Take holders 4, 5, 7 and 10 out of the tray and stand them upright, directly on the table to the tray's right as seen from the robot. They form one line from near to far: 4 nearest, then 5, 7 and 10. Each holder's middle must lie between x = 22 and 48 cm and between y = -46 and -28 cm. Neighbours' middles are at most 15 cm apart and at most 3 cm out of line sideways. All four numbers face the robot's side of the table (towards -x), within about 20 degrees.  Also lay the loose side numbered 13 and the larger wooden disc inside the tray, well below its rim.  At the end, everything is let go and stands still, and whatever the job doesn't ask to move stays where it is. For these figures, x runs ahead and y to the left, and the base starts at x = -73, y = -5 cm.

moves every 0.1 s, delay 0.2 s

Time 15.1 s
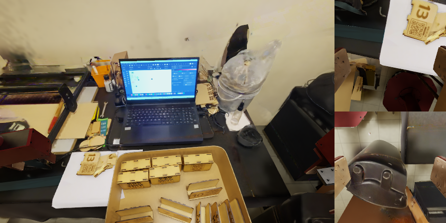C546 R584593280500600499499501600074e650512256 L406608304495598520596500526074e354571263 E500546

hold
hold
hold
hold
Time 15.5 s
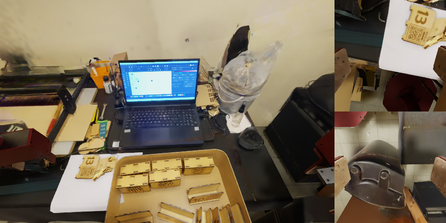C545 R585594283500600499499501600074e651513259 L407609305495598520596500527074e354572265 E500555

E500660
E500660
E500614
E500543
E500507
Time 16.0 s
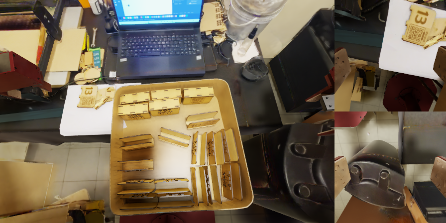C569 R583586277500600499500501600074e649505252 L405601302495598520597500525074e352564263 E500571

hold
hold
R493502500500500501500
R485504499
R471507498500499503493
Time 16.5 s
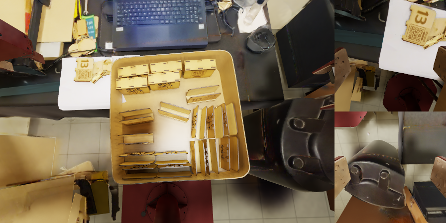C578 R583580281500600499500501600074e648499258 L407594305495598520597500526074e354558266 E500578

R458509498500498504493
R448512497499497504490
R442513496499497505491
R440514495500497505490
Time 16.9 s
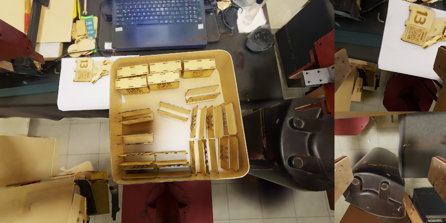C578 R567584280495600499498501600063e639499266 L407594305495598520597500526074e354558265 E500578

R440514495500497505491
R440514495499497505490
R440514496499497505492
R439513495500497505489
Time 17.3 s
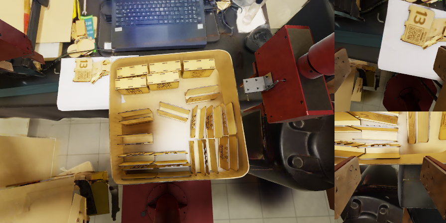C578 R538592278486599498494501600048e618506277 L408597306495598520597500525074e355560267 E500578

R439513495500497505491
R440514495499497505490
R440514495499497505491
R440514495500497505491
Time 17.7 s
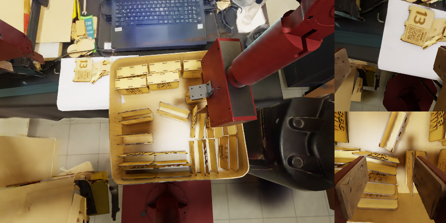C578 R515597277479598497491501600034e600511282 L408597306495598520597500525074e355560267 E500578

R440515494500497505492
R447514495499497504500
R453513495499498504500
R468510496500499503500
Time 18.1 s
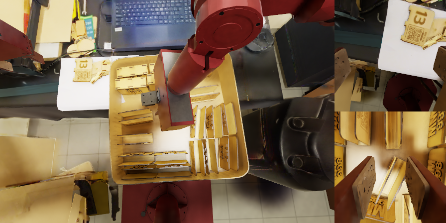C578 R490603276472596496487501599025e581519283 L408597306495598520597500525074e355560267 E500578

R481506497
R491503499
R498501500e500507501
R500500500e502506501
